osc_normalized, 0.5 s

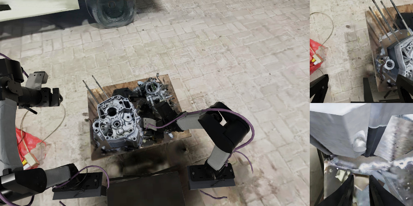R 213 -16 37, 0 73 -69, 100 0 0, 20. L 271 360 303, 46 1 -89, 2 -100 0, 90. Camera -118 -36 872, 52 -4 -85, -7 -100 0

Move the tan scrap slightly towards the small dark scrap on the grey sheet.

[-0.001, 0.002, 0.001, 0.000, 0.000, 0.000, 0.60, 0.000, 0.000, 0.000, 0.000, 0.000, 0.000, -1.00]
